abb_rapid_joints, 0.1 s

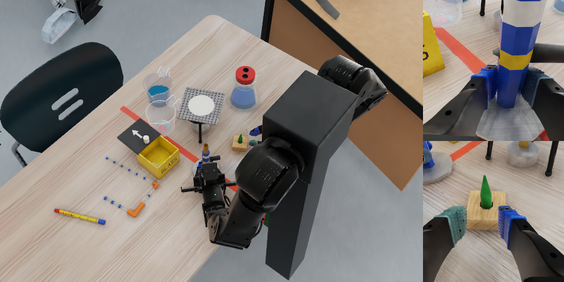R joints 0 45 -66 65 39 -1 49, 207 -160 48, 78 52 -34, 56 -83 0, 29. L joints -12 -15 59 38 -22 -4 -47, 266 -4 33, 72 -67 -20, -68 -73 0, 22. Camera -186 544 1206, 35 -44 -83, -78 -63 1
T_ROB_R: MoveAbsJ [-0.3,45.3,-65.6,64.8,38.6,-1.3,49.3], vmax, fine, tool0;
T_ROB_R: g_MoveTo 29.3;
T_ROB_L: MoveAbsJ [-11.9,-15.1,58.7,38.3,-22.1,-3.8,-47.3], vmax, fine, tool0;
T_ROB_L: g_MoveTo 21.7;

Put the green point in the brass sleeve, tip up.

T_ROB_R: g_MoveTo 29.9;
T_ROB_L: MoveAbsJ [-11.6,-15.5,59.1,37.9,-21.9,-4.0,-45.7], vmax, fine, tool0;
T_ROB_L: g_MoveTo 0.0;
